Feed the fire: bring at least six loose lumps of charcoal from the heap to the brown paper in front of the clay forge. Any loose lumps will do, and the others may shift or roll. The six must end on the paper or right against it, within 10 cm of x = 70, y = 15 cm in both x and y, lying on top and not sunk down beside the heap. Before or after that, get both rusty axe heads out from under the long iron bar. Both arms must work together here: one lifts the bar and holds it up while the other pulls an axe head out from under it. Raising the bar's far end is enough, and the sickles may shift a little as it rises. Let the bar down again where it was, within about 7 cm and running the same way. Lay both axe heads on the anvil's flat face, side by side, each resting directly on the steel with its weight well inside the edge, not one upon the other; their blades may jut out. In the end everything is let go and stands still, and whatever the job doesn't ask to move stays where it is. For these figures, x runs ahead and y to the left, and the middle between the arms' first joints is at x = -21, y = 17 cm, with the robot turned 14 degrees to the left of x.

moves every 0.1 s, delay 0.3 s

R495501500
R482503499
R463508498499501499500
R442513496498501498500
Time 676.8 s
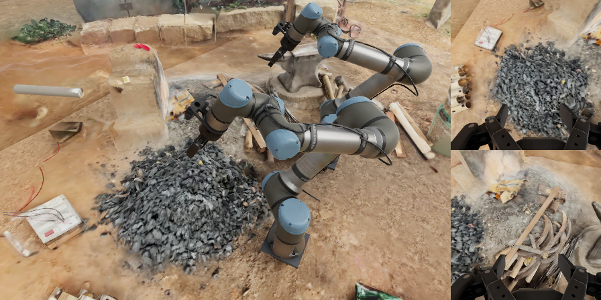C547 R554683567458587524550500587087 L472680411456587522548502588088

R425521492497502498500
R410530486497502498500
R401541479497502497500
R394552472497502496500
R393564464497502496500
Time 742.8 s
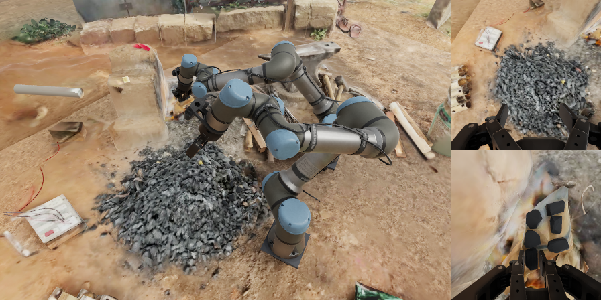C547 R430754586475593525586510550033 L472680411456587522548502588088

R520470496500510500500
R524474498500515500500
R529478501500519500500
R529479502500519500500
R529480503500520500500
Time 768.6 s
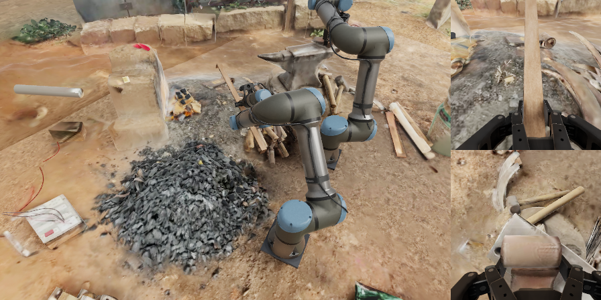C547 R654705671510599495442502419081 L516761590466563570590500544036

R500505500
R500505500
R500505500
R500504500
R501504500500500499490
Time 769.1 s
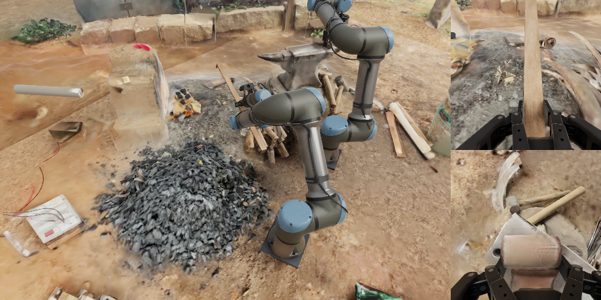C547 R654707671511599495442502419081 L516761590466563570590500544036

R501504500
R501504500
R500504499
R501504499499501499490
R500500500500500500490
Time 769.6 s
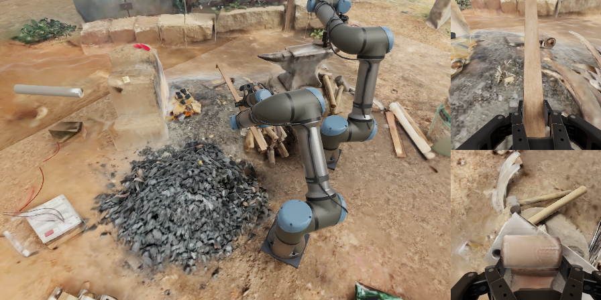C547 R654708671512599495442503419082 L516761590466563570590500544036

hold
hold
hold
hold
R501500500500500500514
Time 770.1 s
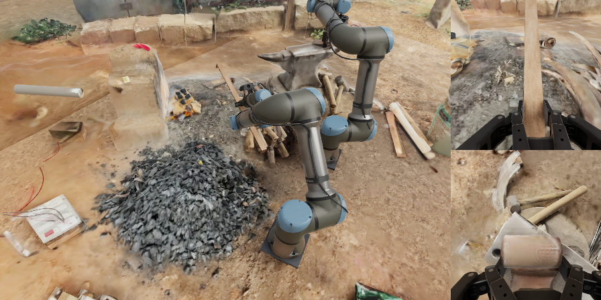C547 R654708671512599495442503419082 L516761590466563570590500544036

R500500500500500500506
R500499500500500500506
hold
R497485500
R495472501
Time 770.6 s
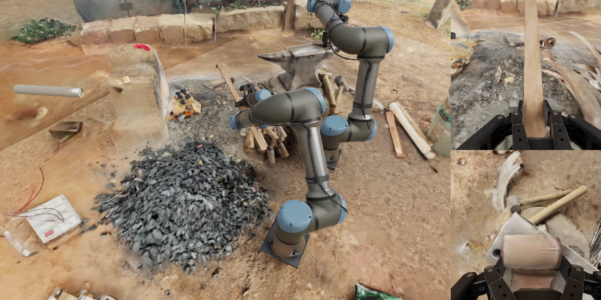C547 R654708671512599496442503419085 L516761590466563570590500544036

R479461501500495501500
R466464500499491503500
R452466499499486504500
R450467499500486504500
R447470499500485504500
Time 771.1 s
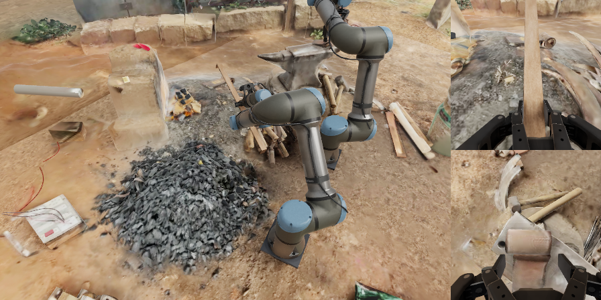C547 R650698671511599496444503417087 L516761590466563570590500544036

R448469499500485505500
R448469499499485505500
R448469499499485504500
R447469499499485504500
R447469499499484504500
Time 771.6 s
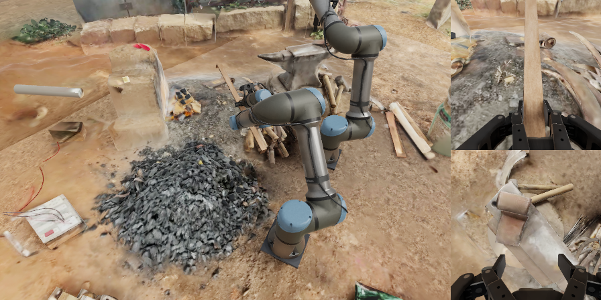C547 R628683670505600498464500407087 L516761590466563570590500544036

R447469499499484505500
R448470499499485504500
R466481499500491503500
R484494500500496501500
R499503500
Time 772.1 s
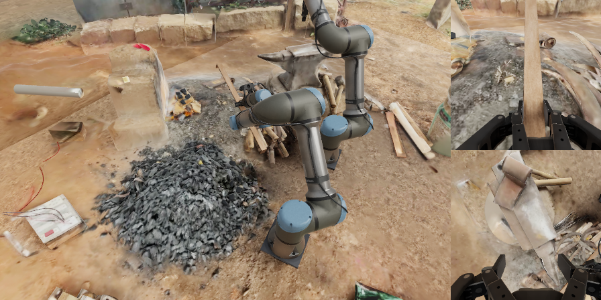C547 R605668669499600497487497401087 L516761590466563570590500544036

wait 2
R494505503499499500500
R478517511499496501500
R454536521500492502500
R430556529500489504500
R410574531500486505500
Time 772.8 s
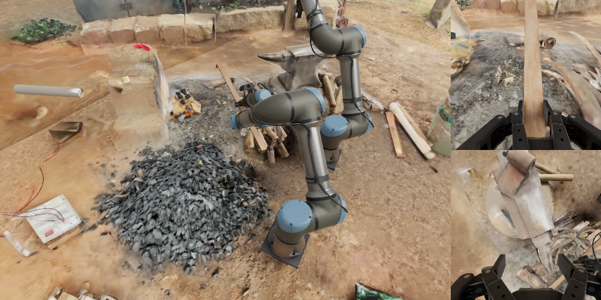C547 R598665670497600497494497400087 L516761590466563570590500544036

R395587528499483505500
R384600519499481505500
R423568509499488503500
R422573500499487504500
R415582492500486505500
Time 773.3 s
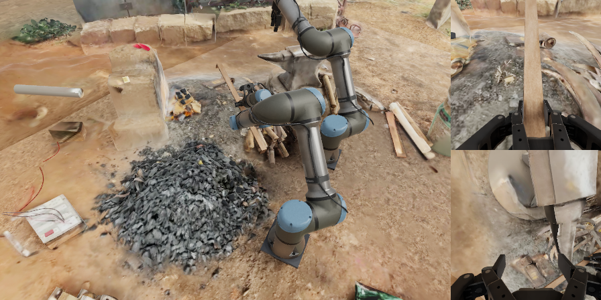C547 R562694681491600496514497401087 L516761590466563570590500544036

R425573491499487504500
R431572483499488504500
R431575476499487504500
R413597464499483505500
R430581463499486504500
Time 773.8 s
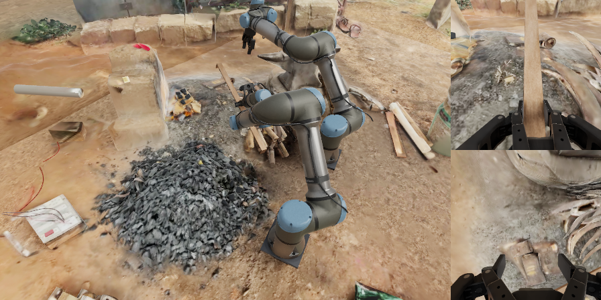C547 R526727680486599493534498406087 L516761590466563570590500544036

R450562469499489503500
R470540478499493502500
R487519490500497501500
R496507496
R499502499
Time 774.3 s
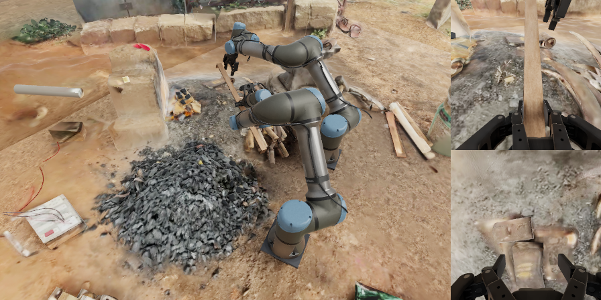C547 R497759666481598488552500415087 L516761590466563570590500544036

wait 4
R498504500
R497507500
R495510500
R496512500
R496511500
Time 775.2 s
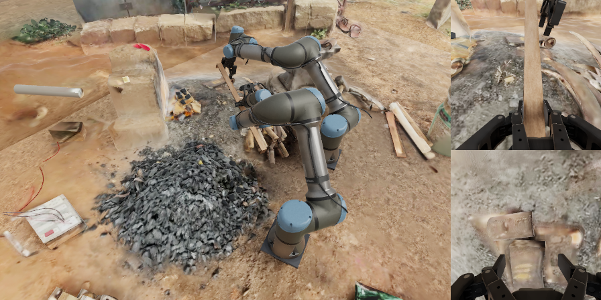C547 R495763664481597488554500416087 L516761590466563570590500544036

R498509500
R498508500
R499509499
R499509499
R499508499
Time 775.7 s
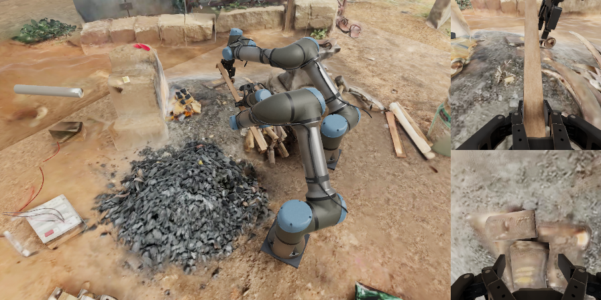C547 R493766664481597488554501416087 L516761590466563570590500544036

R500508499
R499507499
R500507499
R500507499
R500506499
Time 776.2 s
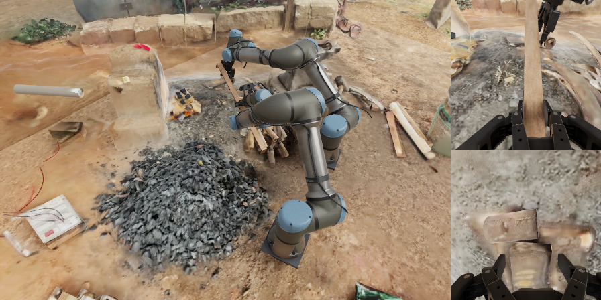C547 R492768664481597488554501416087 L516761590466563570590500544036

R500506499
R500506499
R500506499
R500506499
R500506499
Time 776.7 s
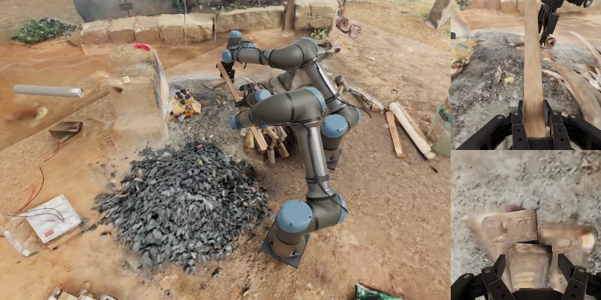C547 R492770664481597488554501416087 L516761590466563570590500544036

R500507499
R500507499
R500507499
R500506499
R500505499
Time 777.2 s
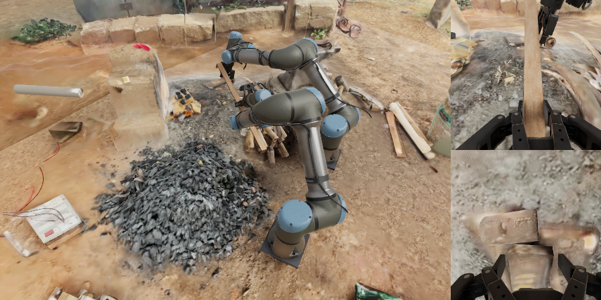C547 R492771664481597488554501416087 L516761590466563570590500544036

R500504499
R501504499
R501503500
hold
hold
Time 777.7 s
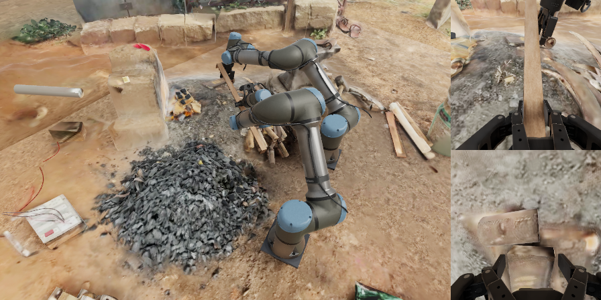C547 R492772664481597488554501416087 L516761590466563570590500544036

hold
hold
R500499500500500500460
R500499500500500500460
R500499500500500500460
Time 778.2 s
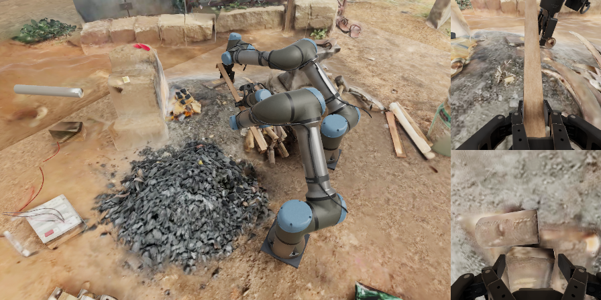C547 R492773664481597488554500416087 L516761590466563570590500544036

R500500499499500500460
R501495500499500500460
R502490500499500500460
R512482508
R521475516
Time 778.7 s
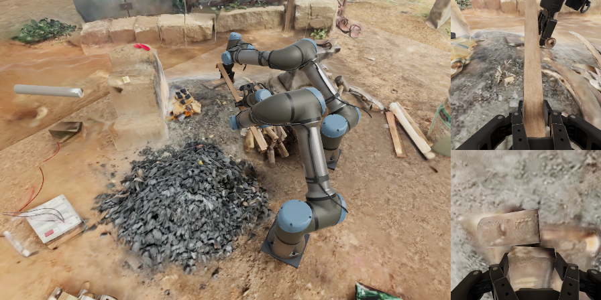C547 R492773664481597488554500416074 L516761590466563570590500544036

R522477519
R516485515
R511491511
R511491512
R512493511
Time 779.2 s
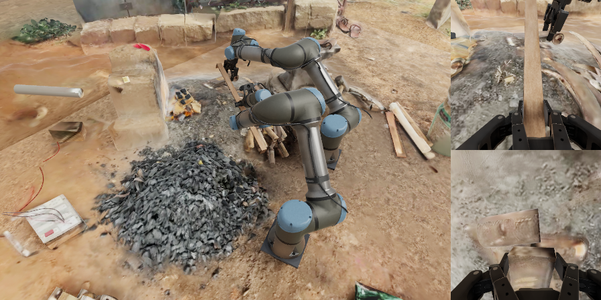C547 R499768668482597487554498416074 L516761590466563570590500544036

R511492512
R509494509
R509493509
R510495509
R512494511
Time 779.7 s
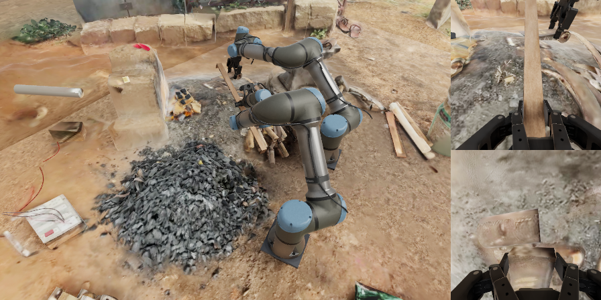C547 R505766672482597487554499416074 L516761590466563570590500544036

R511493512
R511494511
R512494512
R509495509
R509494509
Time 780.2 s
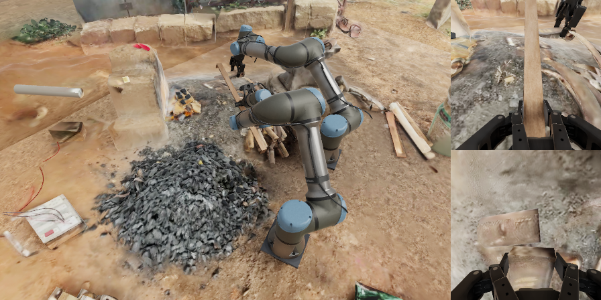C547 R510765676482597487554499416074 L516761590466563570590500544036

R510493509
R512492511
R512492511
R512492510
R513492510
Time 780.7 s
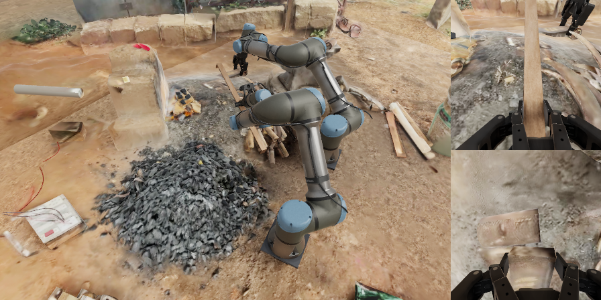C547 R515764680482597487554499416074 L516761590466563570590500544036

R509493508
R514477510502502501490
R521461511503505501490
R520442508504509502490
R511434504505512503490
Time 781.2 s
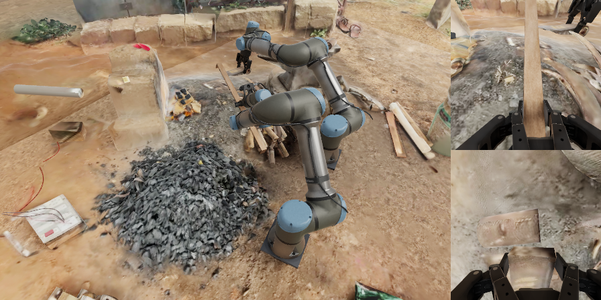C547 R521763684482597487553499416074 L516761590466563570590500544036

R504433499506514503490
R504433499506515503490
R503432498506515503490
R502433498506515504490
R503433498506514503490
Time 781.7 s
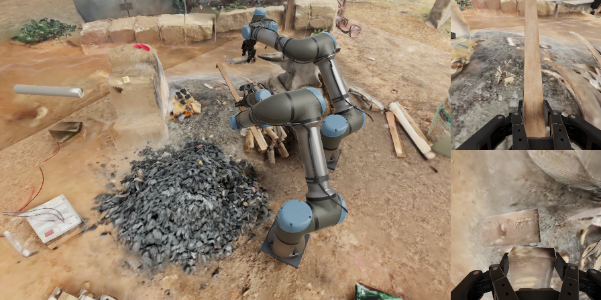C547 R528740686478597495539505408074 L516761590466563570590500544036

R503432498506514503490
R503432498506514503490
R503431497506515504490
R503431498507515504490
R503431497506515503490
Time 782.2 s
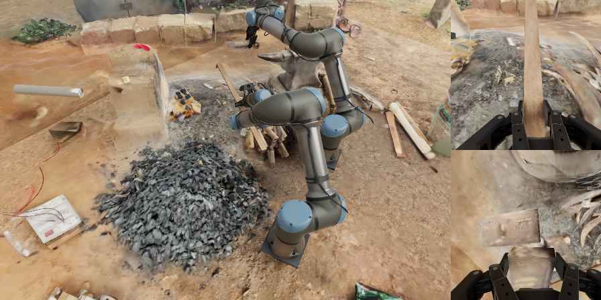C547 R530713685475597508517513402074 L516761590466563570590500544036

R501454498505509502490
R500475499502504502490
R499494500
R499494500
R500495501
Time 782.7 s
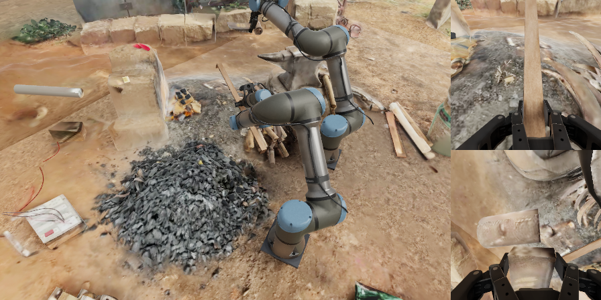C547 R531689684475595520497520402074 L516761590466563570590500544036

R500495500
R500495500
R500497500
R500498500
hold
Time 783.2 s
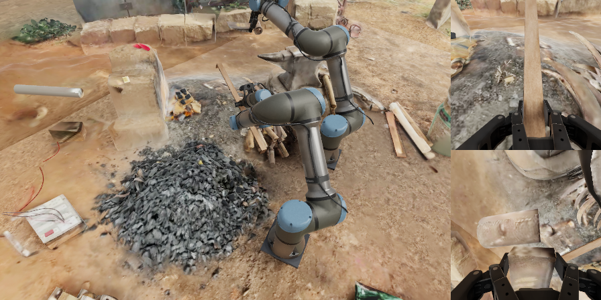C547 R531688684474594520497520402074 L516761590466563570590500544036

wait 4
R510500499500502499490
R536500497498507498490
R574500492496514497490
R607502483494521496490
R627505470493525496490
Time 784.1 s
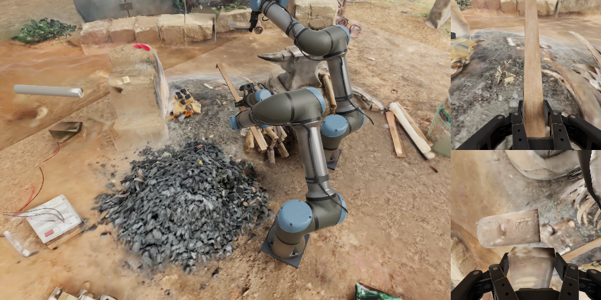C547 R533687684474594521495520402074 L516761590466563570590500544036

R633511458493527496490
R629514449493527496490
R613517445494525496490
R588517450495520497490
R556513465497513498490
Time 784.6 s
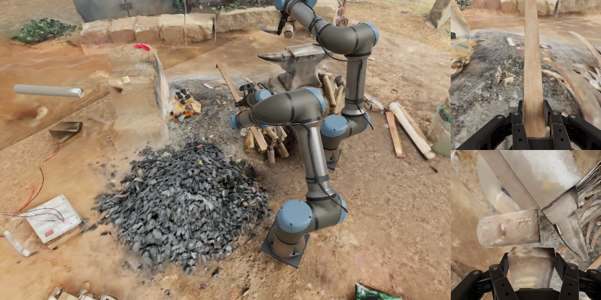C547 R582690673487597518463512408074 L516761590466563570590500544036

R524506485498505499490
R506502497
hold
hold
R499502500
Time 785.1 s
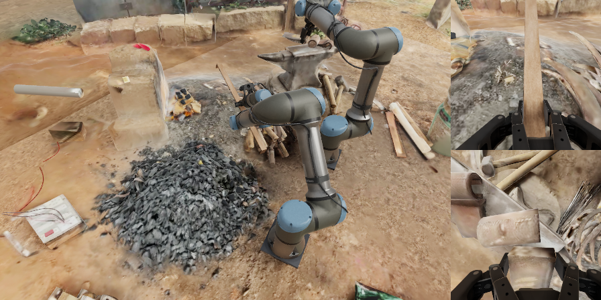C547 R613694657494599515443509418074 L516761590466563570590500544036

R499502500
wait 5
R500504500499500497490
R501508500498500495490
R501511500497500493490
R501510501498500493490
